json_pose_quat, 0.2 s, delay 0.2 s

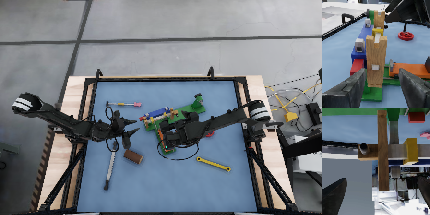R 70 -46 148, 82 27 -51, -32 95 0, 79. L 18 144 134, 37 -88 -29, -92 -39 1, 36. Camera -301 10 1031, 42 1 -91, 0 -100 -1
{"right": {"position": [0.070, -0.046, 0.148], "rotation": [0.490, -0.140, 0.857, 0.079], "gripper": 0.079}, "left": {"position": [0.018, 0.144, 0.134], "rotation": [0.332, 0.672, -0.442, 0.493], "gripper": 0.036}}

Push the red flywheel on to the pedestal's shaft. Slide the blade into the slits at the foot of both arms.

{"right": {"position": [0.063, -0.053, 0.148], "rotation": [0.485, -0.128, 0.862, 0.074], "gripper": 0.080}, "left": {"position": [-0.004, 0.155, 0.129], "rotation": [0.317, 0.702, -0.421, 0.479]}}
